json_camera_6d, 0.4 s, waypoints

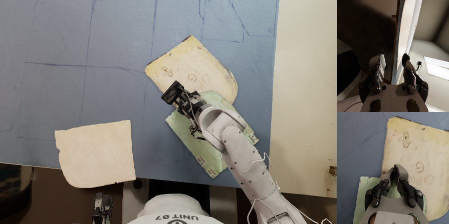R 39 -56 847, -46 -44 77, 66 -75 -3, 0. L -234 298 864, -13 -89 43, -10 -42 -90, 44. Camera 865, -4 -4 -100
{"right": {"position": [0.039, -0.056, 0.847], "rotation": [-0.594, -0.492, -0.637, 0.658, -0.752, -0.033], "gripper": 0.000}, "left": {"position": [-0.234, 0.298, 0.864], "rotation": [-0.986, 0.163, 0.037, -0.103, -0.421, -0.901], "gripper": 0.044}}

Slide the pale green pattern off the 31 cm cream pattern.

{"right": {"position": [0.060, -0.039, 0.849], "rotation": [-0.596, -0.498, -0.629, 0.660, -0.751, -0.031], "gripper": 0.000}, "left": {"position": [-0.234, 0.298, 0.864], "rotation": [-0.986, 0.163, 0.036, -0.103, -0.422, -0.901], "gripper": 0.045}}
